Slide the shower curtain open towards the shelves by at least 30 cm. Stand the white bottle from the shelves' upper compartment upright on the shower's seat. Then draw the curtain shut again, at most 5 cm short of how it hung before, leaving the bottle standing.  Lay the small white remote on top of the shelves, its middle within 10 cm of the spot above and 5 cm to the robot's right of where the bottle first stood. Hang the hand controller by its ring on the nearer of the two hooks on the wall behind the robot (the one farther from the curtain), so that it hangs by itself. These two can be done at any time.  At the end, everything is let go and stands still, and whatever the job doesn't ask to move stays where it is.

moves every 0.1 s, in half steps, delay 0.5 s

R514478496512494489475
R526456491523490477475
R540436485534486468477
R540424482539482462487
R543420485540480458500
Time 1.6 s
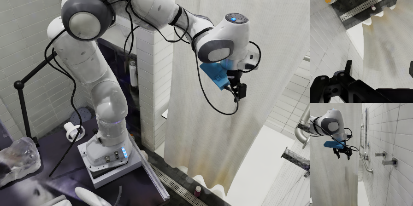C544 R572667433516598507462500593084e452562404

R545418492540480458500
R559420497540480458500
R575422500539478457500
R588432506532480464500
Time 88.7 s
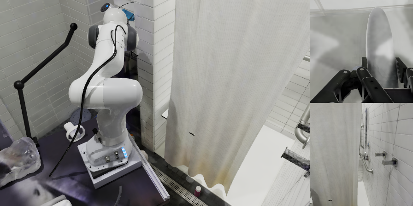C544 R460716633542580542571500429043e450635492

hold
hold
R500510497
R500520497
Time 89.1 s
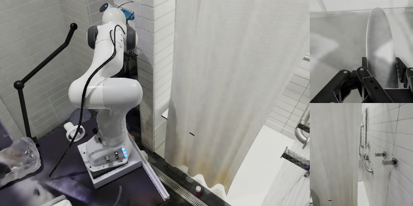C544 R460715633543580542571499430043e449635492

R500528497
R500532500
R500522503
R500518506
R499516507
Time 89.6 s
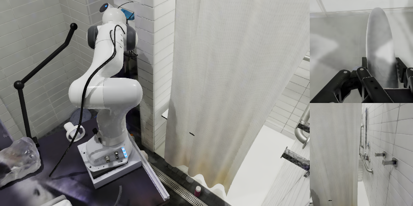C544 R460715633543580542571499429043e449635492

R499516507
R499518507
R500518508
R499518510
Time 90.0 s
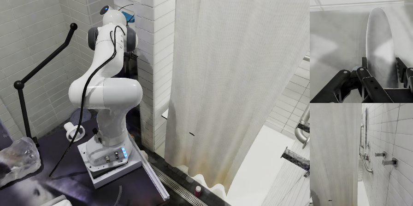C544 R460719632543580541570498429043e449637492

R499512510
R498506509
R498502509
R498498509
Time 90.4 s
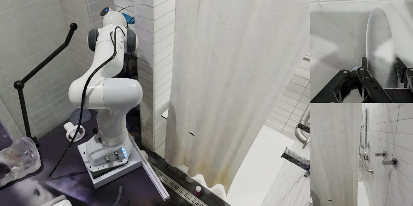C544 R460722632543580541570498429043e449639492

R498498509
R497500506
R497500506
R497502503
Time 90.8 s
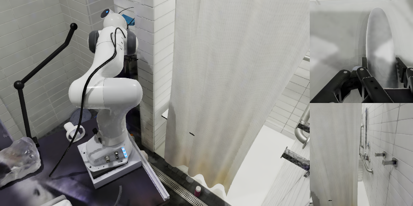C544 R460724632543580541570499429043e449641492

hold
hold
hold
hold
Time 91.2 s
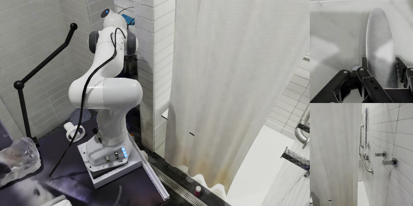C544 R460724633543580542570499429043e449642492

hold
hold
hold
R501500499499502501514
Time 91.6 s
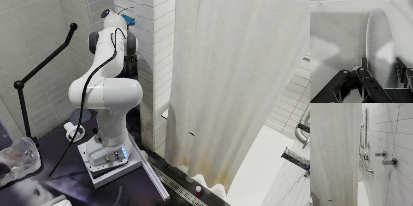C544 R460724633543580542571500429043e449642492

R501500499499502501513
R501500499499502501513
R501502499499502501507
R501504496
R501506496
R501504496
R500502497
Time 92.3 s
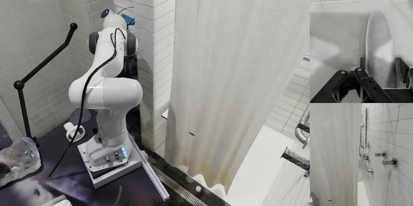C544 R460723633543580543571500429052e449642492

hold
hold
R497502497
R481460483499500501530
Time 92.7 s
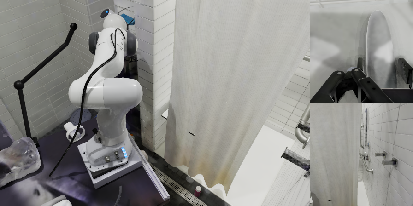C544 R460724633543579543570500429055e449643492

R467416468499498501530
R448396438501492496527
R437388409501486490518
R444428383502480486509
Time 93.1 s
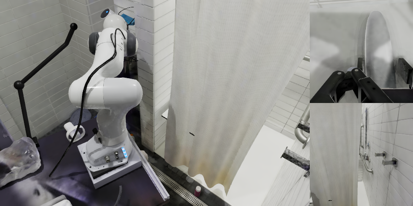C544 R460724633544580542570500428055e449642492

R459486356499478486500
R486538359491482489500
R496572352490480491500
R504552385494484495500
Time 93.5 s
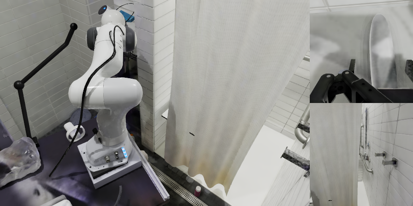C544 R455715633542579545571502430080e447634491

R494530396500482497500
R483520396501478501500
R475520389502476504500
R480514402500480503500
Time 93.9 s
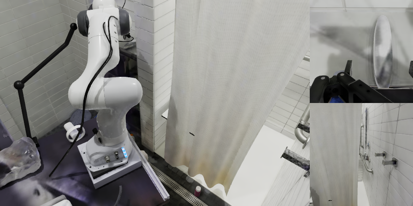C544 R446707624543575551577499436084e444614486

R480518399497482506500
R477522396496482510500
R473530390495480514500
R479522403496484513500
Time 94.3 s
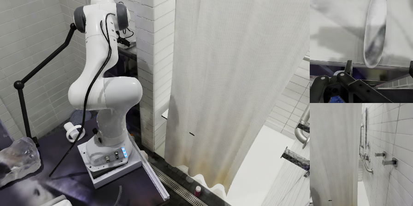C544 R445716613539574554582498443084e443608484

R478522402494486516500
R475524399491488519500
R468528391488488522500
R475520405490490518500
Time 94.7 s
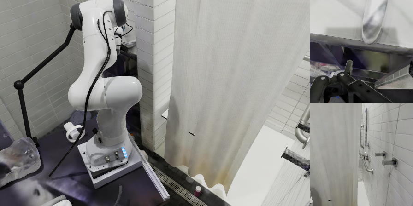C544 R441721603532575558587501450084e441603481

R475522402488492519500
R470522398488494522500
R464526390487496526500
R475518405487496521500
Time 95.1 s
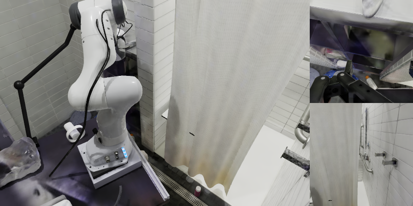C544 R437727594523578558589507456084e441601480

R473518404486500522500
R469518400484502526500
R464524390482504529500
R474516407484504524500
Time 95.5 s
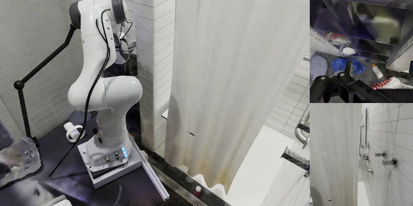C544 R433733584513582555590514458084e441601480

R472514405483506525500
R465514399482508529500
R458516390482508532500e570484493
R457516386481512534500
